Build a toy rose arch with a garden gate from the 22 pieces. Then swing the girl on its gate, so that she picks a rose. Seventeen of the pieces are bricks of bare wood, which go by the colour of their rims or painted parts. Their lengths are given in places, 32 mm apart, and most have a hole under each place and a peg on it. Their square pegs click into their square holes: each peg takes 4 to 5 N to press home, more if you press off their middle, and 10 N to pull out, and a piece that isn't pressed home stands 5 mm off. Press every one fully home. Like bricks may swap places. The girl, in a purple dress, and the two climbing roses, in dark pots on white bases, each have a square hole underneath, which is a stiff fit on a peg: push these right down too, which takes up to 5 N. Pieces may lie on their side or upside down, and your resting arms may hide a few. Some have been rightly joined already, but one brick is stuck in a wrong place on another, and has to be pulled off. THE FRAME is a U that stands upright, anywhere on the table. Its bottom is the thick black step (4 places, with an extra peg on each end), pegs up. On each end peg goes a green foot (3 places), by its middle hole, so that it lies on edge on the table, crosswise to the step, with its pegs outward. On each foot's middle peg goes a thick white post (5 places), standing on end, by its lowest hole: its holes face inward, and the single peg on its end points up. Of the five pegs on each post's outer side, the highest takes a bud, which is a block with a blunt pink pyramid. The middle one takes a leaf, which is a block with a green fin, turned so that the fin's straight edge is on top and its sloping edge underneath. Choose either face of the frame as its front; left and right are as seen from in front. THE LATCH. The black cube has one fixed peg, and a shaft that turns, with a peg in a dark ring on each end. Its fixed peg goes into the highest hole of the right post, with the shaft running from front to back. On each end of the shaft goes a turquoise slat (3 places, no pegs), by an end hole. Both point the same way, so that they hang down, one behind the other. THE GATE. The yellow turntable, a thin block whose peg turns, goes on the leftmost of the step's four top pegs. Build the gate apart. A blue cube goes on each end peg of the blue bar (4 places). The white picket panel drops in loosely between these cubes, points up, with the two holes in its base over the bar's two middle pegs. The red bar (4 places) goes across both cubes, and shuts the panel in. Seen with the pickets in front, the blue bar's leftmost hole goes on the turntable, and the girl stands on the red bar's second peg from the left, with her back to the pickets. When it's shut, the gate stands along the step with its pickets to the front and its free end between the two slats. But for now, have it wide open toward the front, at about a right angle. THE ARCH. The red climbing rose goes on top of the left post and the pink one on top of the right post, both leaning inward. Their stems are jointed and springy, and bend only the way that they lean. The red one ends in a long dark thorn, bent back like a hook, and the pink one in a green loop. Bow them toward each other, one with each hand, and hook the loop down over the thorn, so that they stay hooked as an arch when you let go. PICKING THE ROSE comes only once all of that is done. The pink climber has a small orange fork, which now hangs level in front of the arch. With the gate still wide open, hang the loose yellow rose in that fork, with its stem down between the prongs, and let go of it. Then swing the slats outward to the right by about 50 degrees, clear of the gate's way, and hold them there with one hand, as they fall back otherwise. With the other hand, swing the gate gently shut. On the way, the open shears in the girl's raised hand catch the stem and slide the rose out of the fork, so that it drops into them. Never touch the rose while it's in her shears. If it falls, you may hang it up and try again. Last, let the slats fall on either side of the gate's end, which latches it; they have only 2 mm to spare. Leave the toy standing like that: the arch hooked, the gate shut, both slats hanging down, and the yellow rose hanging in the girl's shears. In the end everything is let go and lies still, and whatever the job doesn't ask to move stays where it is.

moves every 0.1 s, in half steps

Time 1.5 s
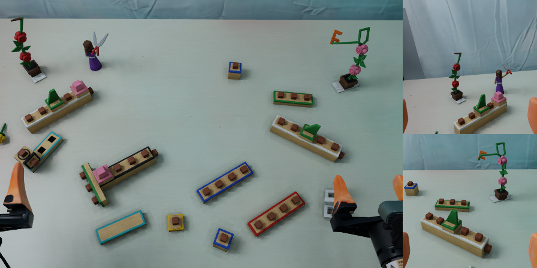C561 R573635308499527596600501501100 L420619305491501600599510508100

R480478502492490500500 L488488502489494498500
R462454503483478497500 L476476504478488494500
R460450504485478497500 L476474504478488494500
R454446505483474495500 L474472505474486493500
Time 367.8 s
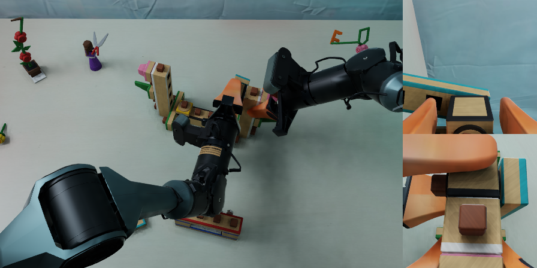C561 R529648352433572518525499597032 L518643358526499596498400500053

hold
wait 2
L494500481
L489502461
L462488460494494501500
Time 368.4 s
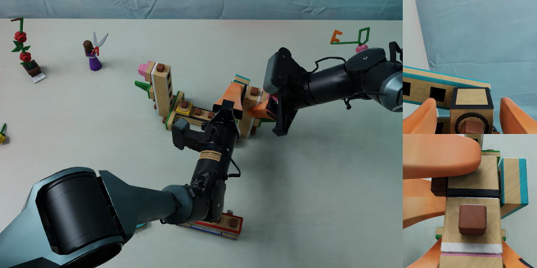C561 R529648352433572518525499597032 L517643355527501596499400501053

L437472469488488502500
L442472485490488502500
L440474505488488502500
L435476521488488502500
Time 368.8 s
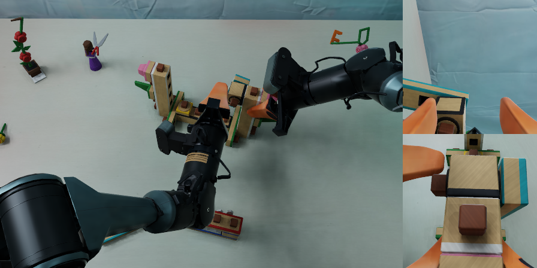C561 R529648352433572518525499597032 L509637352522505597499400506053

L424474531486486503500
L419472536488486502500
L417474536488488502500
L419476536488490502500
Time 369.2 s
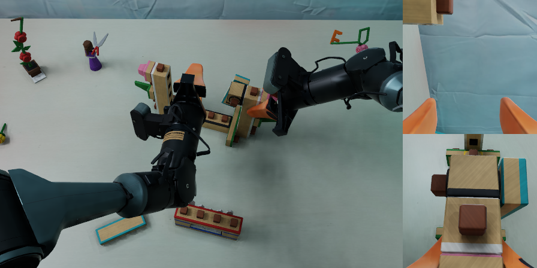C561 R529648352433572518525499597032 L497631357515511598498401512053

L419478534488490500500
L418478532488490500500
L418478530488492500500
L416478528490492500500
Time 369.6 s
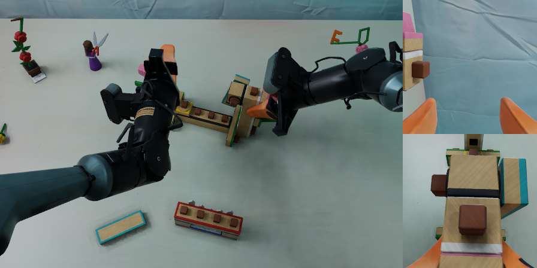C561 R529648352433572518525499597032 L484625363510517598496402517053

L415480524489492498500
L417480522491494498500
L418480518491494498500
L417480514492496500500
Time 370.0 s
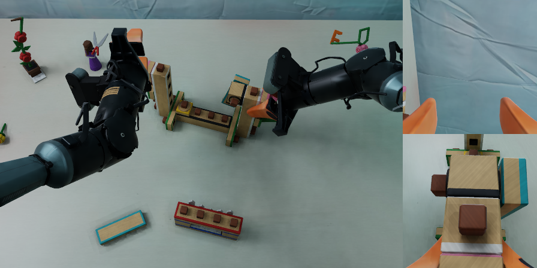C561 R529648352433572518525499597032 L471620366506521598492403521053

L417480512492496500500
L416480506492498500500
L415482502492498500500
L416484500492498500500
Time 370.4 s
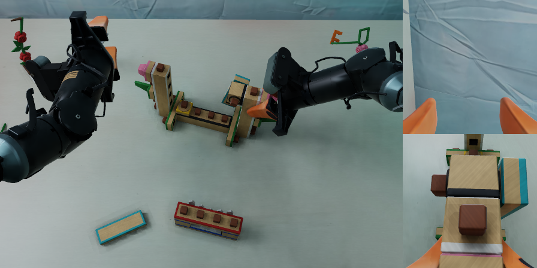C561 R529648352433572518525499597032 L457616367504524597489404525053

L417486491490498500500
L416490485490498500500
L417492481490498500500
L419498473487498498500
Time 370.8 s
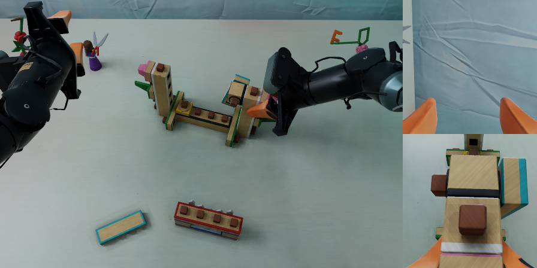C561 R529648352433572518525499597032 L443612365503529596486405529053

L422502464485500497500
L425506459485500497500
L431518450483500495500
L440528440478500492500
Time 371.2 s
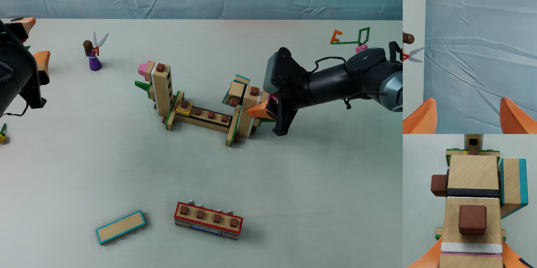C561 R529648352433572518525499597032 L430612358503535593483408535053

L445534437475500488500
L461544432473500485500
L474554430470500483500
L483556432470500483500
